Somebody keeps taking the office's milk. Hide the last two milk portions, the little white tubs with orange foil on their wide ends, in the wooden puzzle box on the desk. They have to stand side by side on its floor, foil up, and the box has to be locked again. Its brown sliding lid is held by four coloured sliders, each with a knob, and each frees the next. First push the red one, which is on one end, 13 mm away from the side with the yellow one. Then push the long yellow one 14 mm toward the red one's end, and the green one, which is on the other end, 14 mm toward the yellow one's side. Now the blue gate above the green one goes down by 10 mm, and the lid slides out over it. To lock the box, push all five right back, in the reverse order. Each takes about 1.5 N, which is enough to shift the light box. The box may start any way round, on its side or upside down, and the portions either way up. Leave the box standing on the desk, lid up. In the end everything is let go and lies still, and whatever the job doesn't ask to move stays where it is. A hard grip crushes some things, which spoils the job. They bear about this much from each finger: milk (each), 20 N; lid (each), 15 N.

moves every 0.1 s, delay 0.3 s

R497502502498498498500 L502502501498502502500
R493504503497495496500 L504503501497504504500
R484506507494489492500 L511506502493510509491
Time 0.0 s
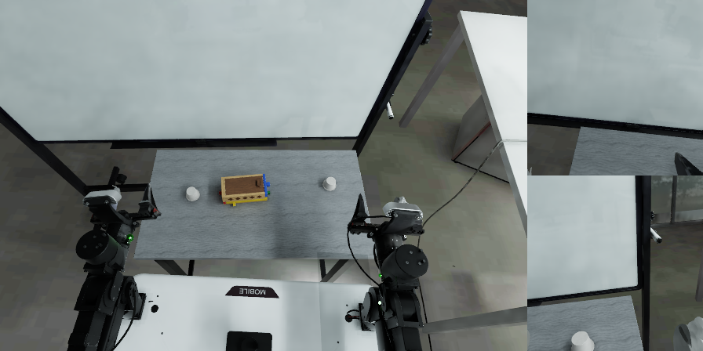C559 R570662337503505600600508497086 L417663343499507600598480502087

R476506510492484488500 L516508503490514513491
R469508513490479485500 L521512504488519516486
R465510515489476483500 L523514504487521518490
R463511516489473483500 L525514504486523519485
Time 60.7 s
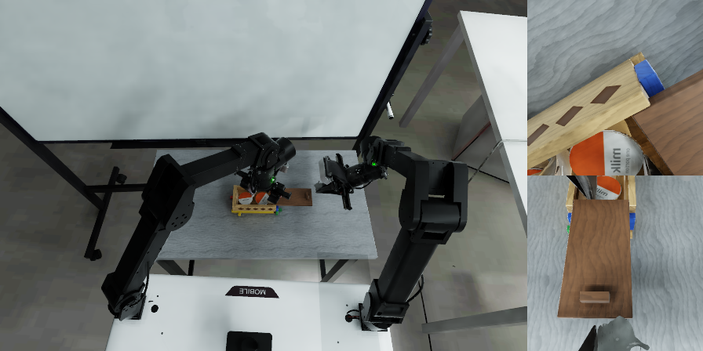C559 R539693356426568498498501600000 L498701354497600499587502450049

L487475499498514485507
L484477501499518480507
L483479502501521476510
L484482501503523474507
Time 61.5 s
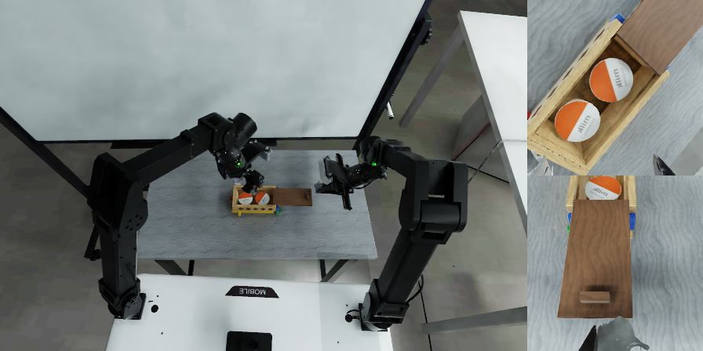C559 R539693356426568498498501600000 L487684354532594492562472427063

L496498502508511486500
L495500502509511485500
L491504502514514482508
L488508503518517478508
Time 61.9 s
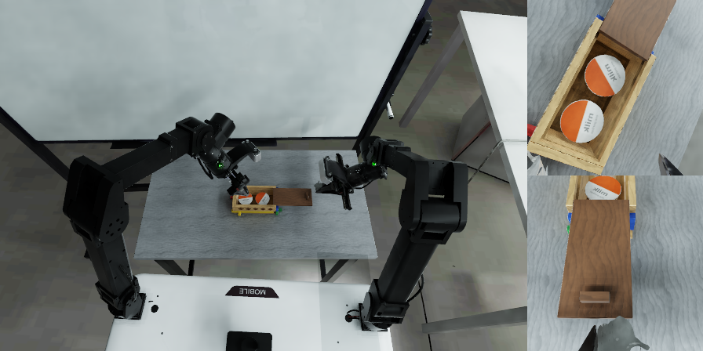C559 R539693356426568498498501600000 L484684353545589492547469418067

L487512504522518477510
L488513504525518477506
L491512504524516479507
L492510504523514480505
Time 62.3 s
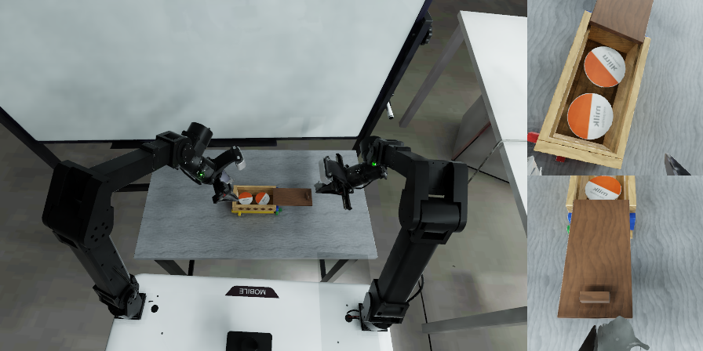C559 R539693356426568498498501600000 L478688353561579495527473408076

L496506504517511485500
L498502502512508489500
L502497501507505493500
L503496500504503495500
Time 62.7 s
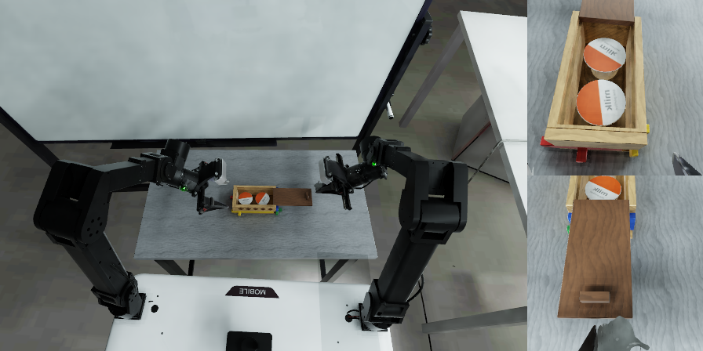C559 R539693356426568498498501600000 L473695354578563501508492401084

L502496500502502497500
L502497500501501497500
L502497499501501497500
L502497500501501497500
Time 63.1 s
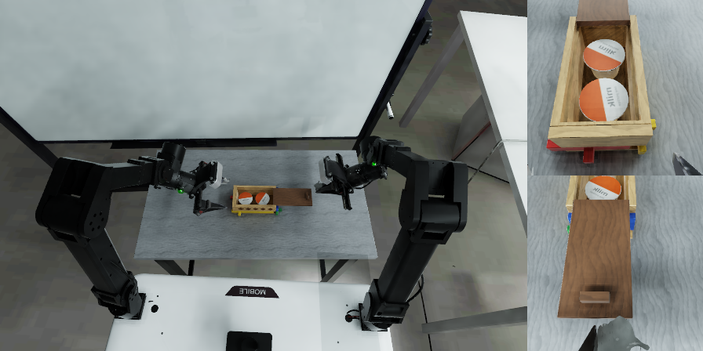C559 R539693356426568498498501600000 L472696354581559502502499400084

L501497500
hold
hold
hold
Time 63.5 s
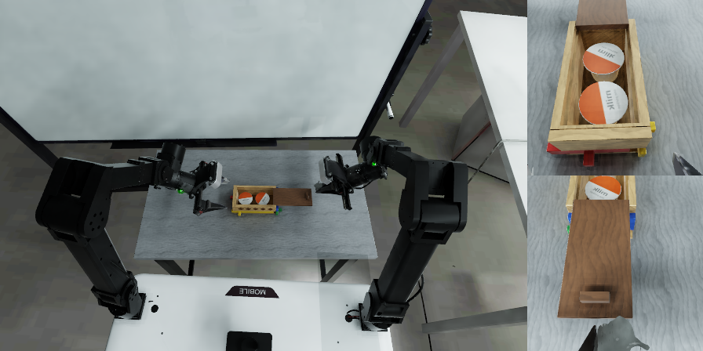C559 R539693356426568498498501600000 L473695354582557501502500400084

hold
L507504502
L514508503500501500500
L522514502
L526517503
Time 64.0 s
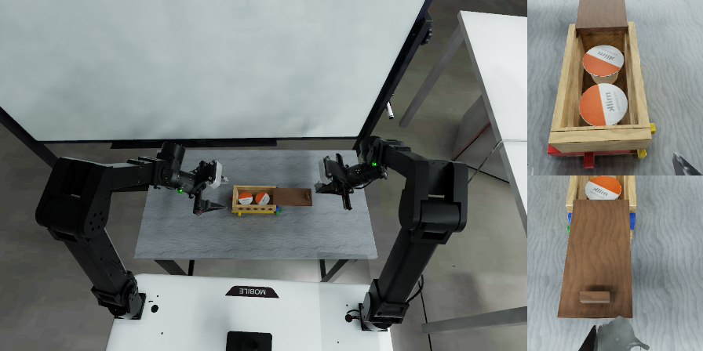C559 R539693356426568498498501600000 L473696355583556502502501400084

L523516504
L518514504
R497505498 L509508504500498502475
R494510496 L502505503500498502475
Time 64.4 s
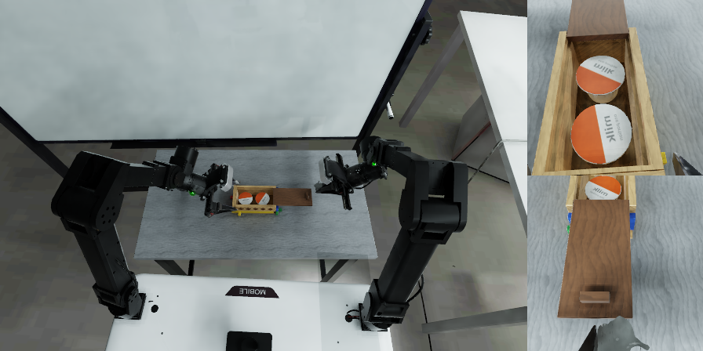C559 R539693356426568498498501600000 L481700354583555499499500400084

R487511496 L499504503500499504486
R482510498 L499506502500499507489
R471506499 L498506502500498507489
R464501500 L497507501500498506489
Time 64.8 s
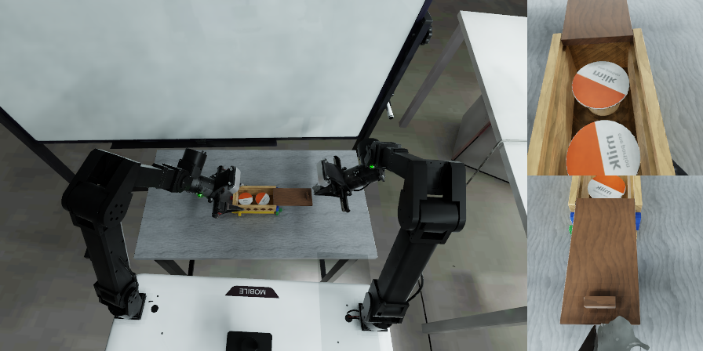C559 R537696354426568497497501600000 L485702354583556499499500400072

R459501500 L497507501500498506490
R459501499 L497507502500498506490
R462501499 L497507501500498505490
R465502499 L497507501500498505490
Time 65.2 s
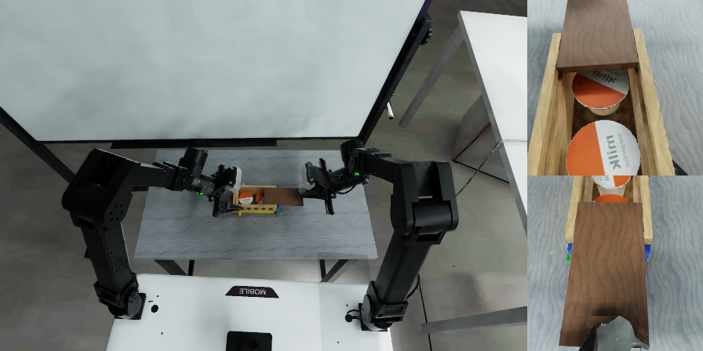C559 R524697354426567497496501600000 L485702355582557499499500400072

R473502499499503499500 L498505501499498504490
R480502500 L498505501499498503490
R487502500 L498505501499498503490
R489502500 L498504501499498502490
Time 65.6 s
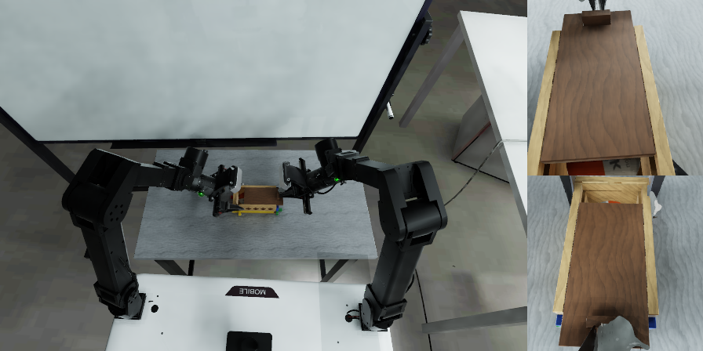C559 R511697354426568497496500600000 L485703355581558499499501400072

R494502500 L498505501
R495502500 L498505501
R502502500501499500509 L498504501
R509502500501499500509 L498504501
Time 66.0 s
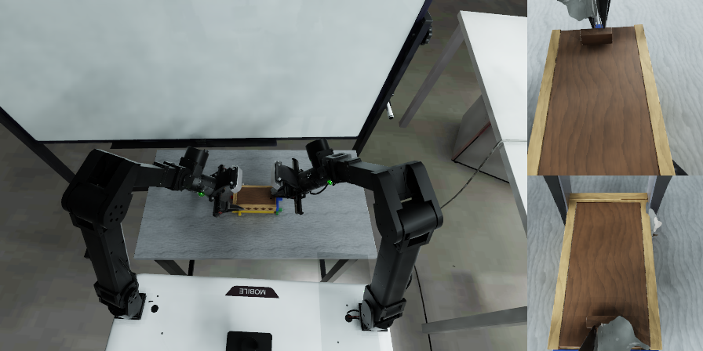C559 R507697354427568498499502600000 L485703355581559500499501400072

R522502500500500500520 L498504501
R532501501500500501516 L498505501
R528499501501499501516 L498504500
R519497500501499502509 L497504500
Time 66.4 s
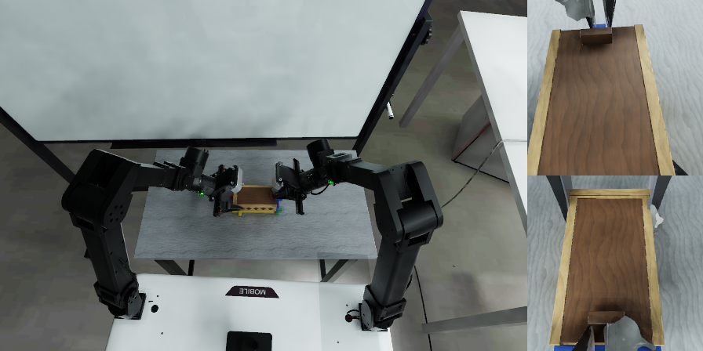C559 R509698354427568498499502600010 L485703355581559500500500400072

R508496499 L497504500
R502496500 L497504500
R499496500 L497504500
R499496500 L497504500
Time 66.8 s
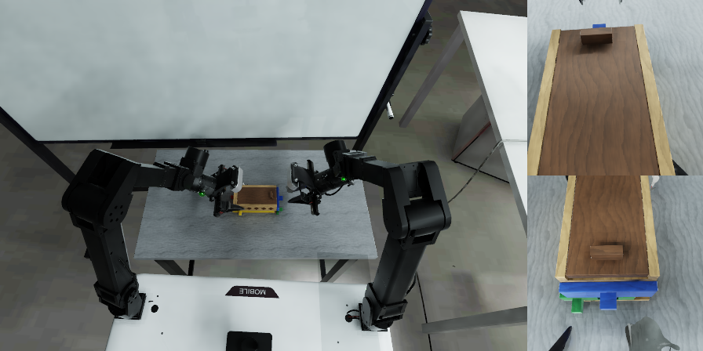C559 R520699354428569498499503600029 L485703355581559500500500400072

R499496500 L497504500
R499496500 L497504500
R499497500 L497504500
L497504500
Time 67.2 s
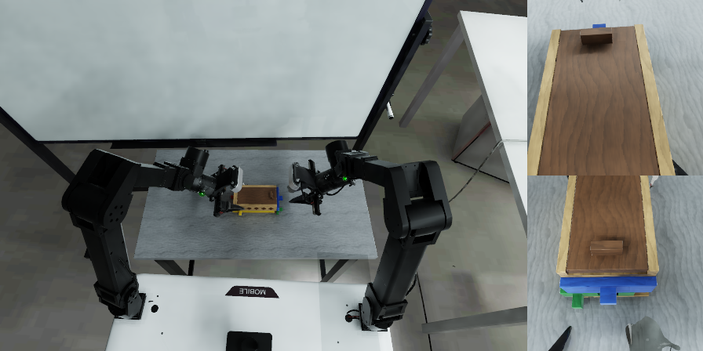C559 R520699354427569498499503600029 L485703355581559500500500400072

L497504500
L497504500
L497504500
L497504500
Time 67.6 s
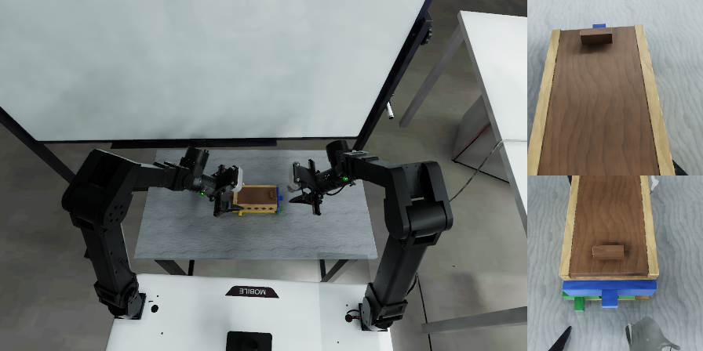C559 R519698354426568498499502600029 L485703355581559500500501400072

L497504500
R498504501 L497504500
R496508503 L497504500
R490513503500499500500 L497504500
R486516502 L497504500
R487511501 L497504500
R491507501 L497504500
R496505501499500499477 L497504500
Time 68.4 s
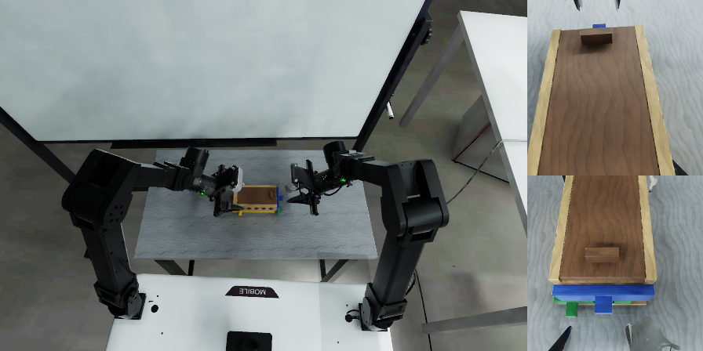C559 R517701354426567498498501600029 L485703355581559500500501400072

R499505500499500498477 L497504500
R500504500499500498489 L497504500
R500504500 L497504500
R500500500 L497504500
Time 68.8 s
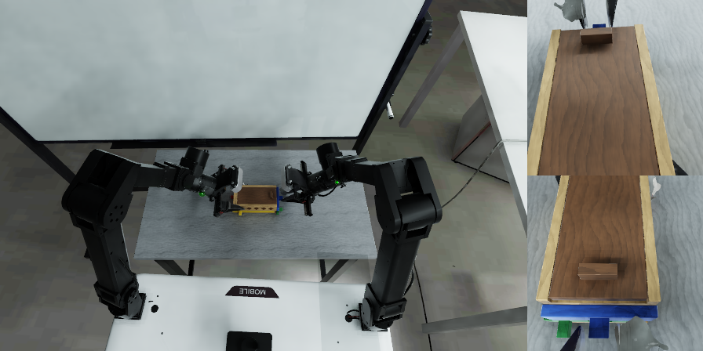C559 R514702355426567497497501600012 L485703355581559500500501400072

R500497500 L497504500
R500493500 L497504500
R500489500 L497504500
R500488499 L497504500
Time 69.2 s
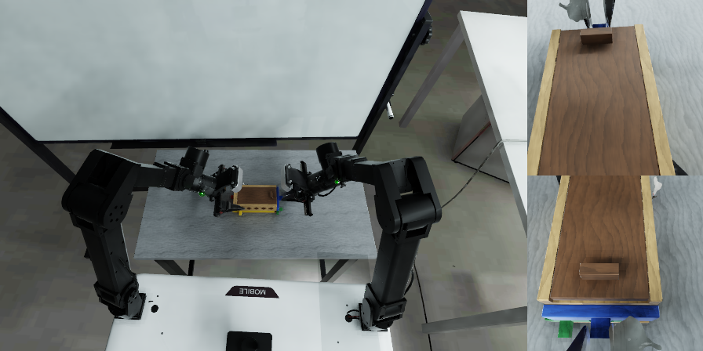C559 R514702355426567497497501600012 L485703355581559500500500400072

R500490500 L497504500
R500493500 L497504500
R500494499 L497504500
R499495499500500501515 L497504500
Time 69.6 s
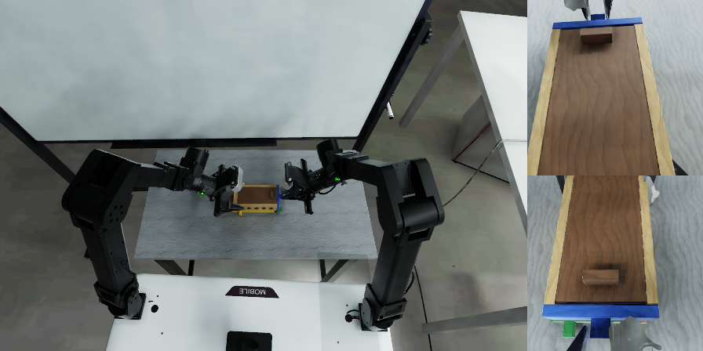C559 R514700355427568497497502600012 L486703355581559500500500400072

R499495500500500501515 L497504499
R505497500500500501509 L497504499
R511500499 L497503499
R513505493500500501494 L497503499
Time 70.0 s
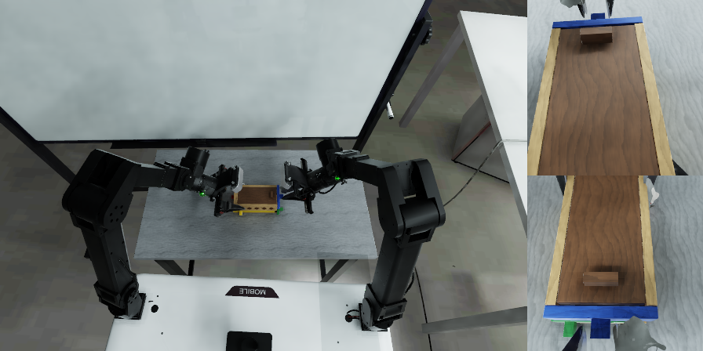C559 R514699355427569497497502600020 L486703355581559500500501400072

R512509487500500501494 L497503499
R505513479501499501485 L497503500
R500516475502499500487 L497503499
R494515480502499500487 L497503499
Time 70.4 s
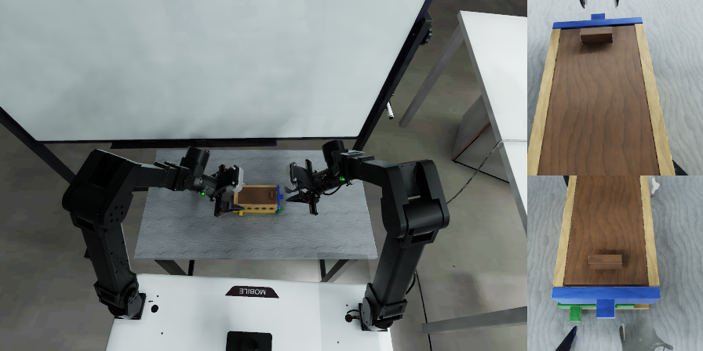C559 R518700353427568497498503600021 L486703355580559500500501400072

R491514488501500500493 L497503500
R490511496 L497503499
R489511500 L497503499
R494509505 L497503499
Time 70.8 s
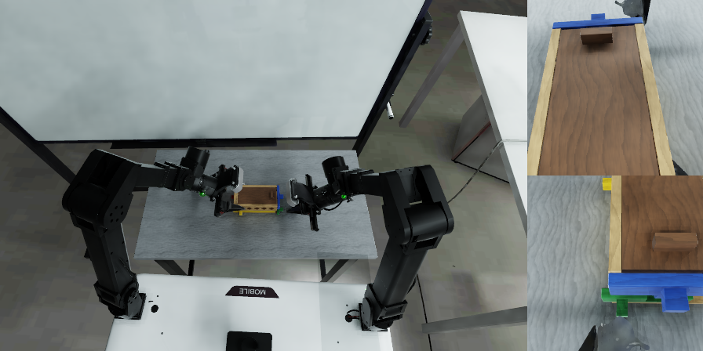C559 R517705344426568496497502600000 L486703355580559500500501400072

R498506509 L497503499
R500503515 L497503500
R501503517 L497503499
R501503515 L497503499
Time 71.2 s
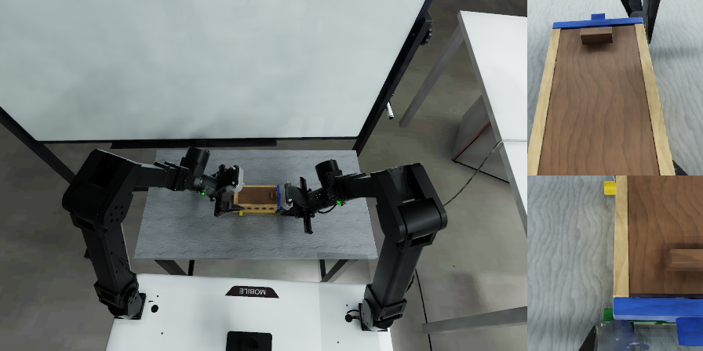C559 R514708345426567497497501600000 L486703355580559500500501400072

R501503514 L497503499
R501503508 L498503499
R502503507 L498503499
R507500504504500499500 L498503499
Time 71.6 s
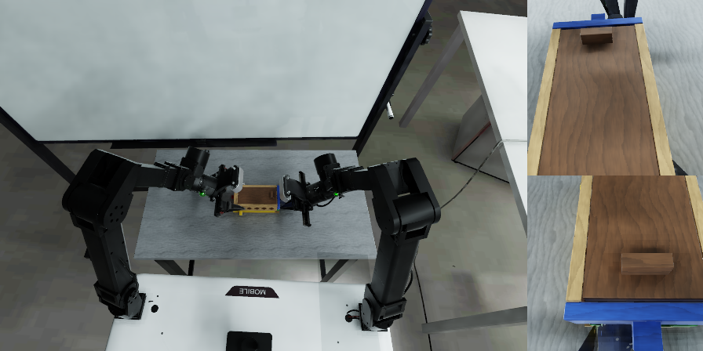C559 R513708349426567495497504600000 L486703355580559500500501400072

R513497501504501499500 L498503499
R517492503503501499514 L498503499
R515488504501500499514 L498503499
R511487505500499499526 L498502499500500498515
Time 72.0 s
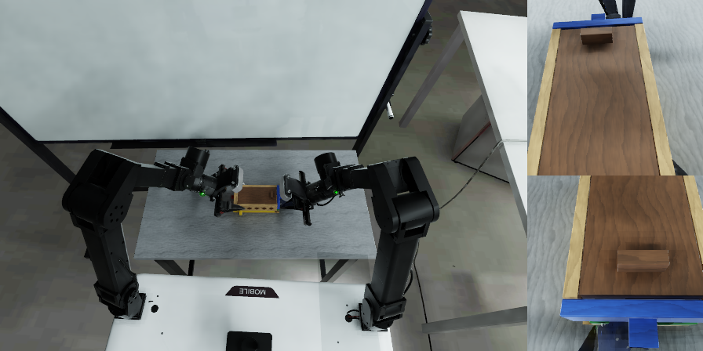C559 R515707349426567497498503600000 L486703355580559500500501400072

R508487505500499499518 L498500499500500495515
R505488505500499500525 L503493499500502493510
R503489505500500502517 L507489499502503493500
R499490504500500504524 L502486498502503494500
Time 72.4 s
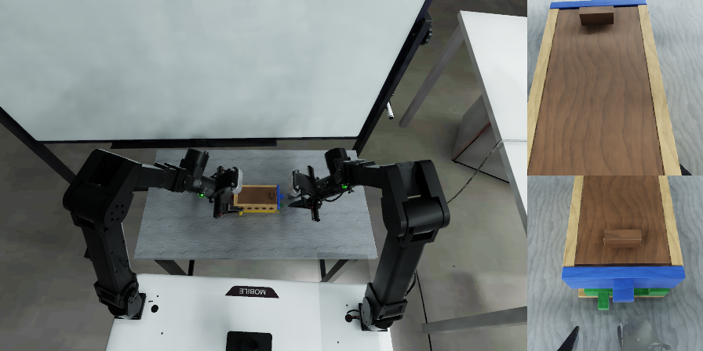C559 R520702352426567498498502600029 L483706355579561502503499400084

R496491503499499505517 L496482498501503494500
R493491503500499507524 L486476497501502495500
R492494502499500508517 L480470497501501495500
R492497502499500507517 L482470492502497498489
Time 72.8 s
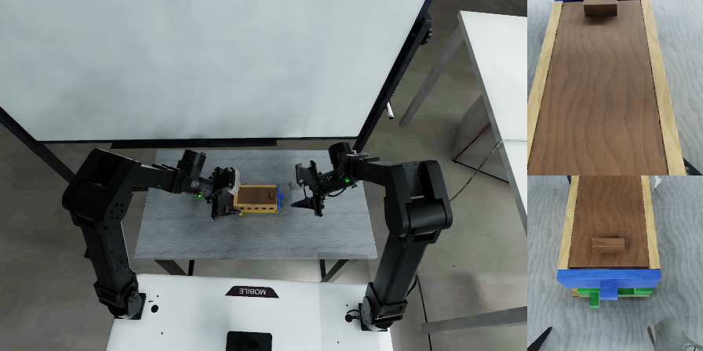C559 R520699354424565498498501600056 L482706355579561502503499400085

R493499501499500506510 L489471487503493501489
R495500500499500504505 L497477484502485500478
R497501499 L503482483502479498484
R498501499 L512486484504474494475
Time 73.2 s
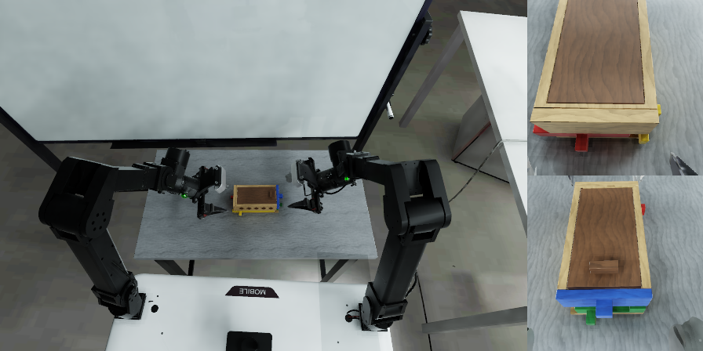C559 R517696355419558498498501600085 L470701352573568508512499401075

R499501499 L517487487505471492482
R499502499 L519487490505473490477
L518485492506475489485
L517484496505483489488
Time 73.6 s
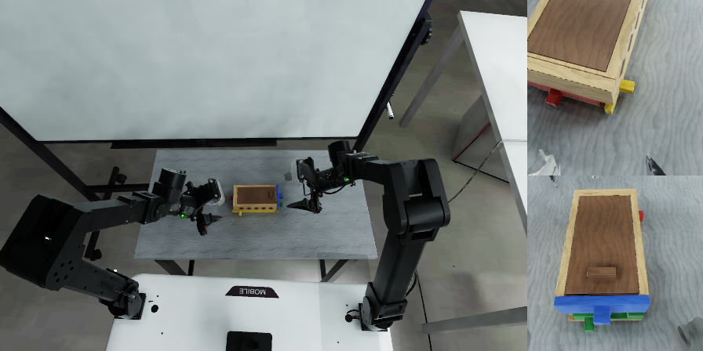C559 R517696355418557498498501600085 L468703342560573532545502411044

L517484499504489489495
L517483501503497490500
L517483501503502491500
L517484501503505491500
